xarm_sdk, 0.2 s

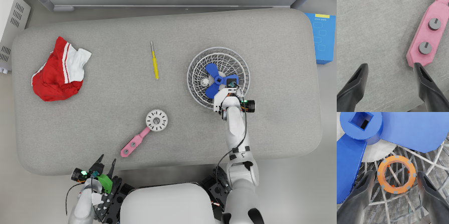R 356 -241 37, 53 -10 -84, -11 -99 5, 38. L 175 190 58, 70 -38 -61, -46 -89 3, 41. Camera 259 -16 1167, 5 -1 -100, -12 -99 1
right.set_servo_cartesian([356.1, -240.8, 36.6, 176.5, -32.7, -4.7])
right.set_gripper_position(786)
left.set_servo_cartesian([175.3, 190.0, 58.2, 177.5, -52.3, -25.3])
left.set_gripper_position(846)

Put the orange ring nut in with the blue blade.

right.set_servo_cartesian([355.9, -240.8, 36.4, 176.7, -32.7, -4.9])
right.set_gripper_position(850)
left.set_servo_cartesian([175.4, 190.1, 58.2, 177.5, -52.3, -25.3])
left.set_gripper_position(850)
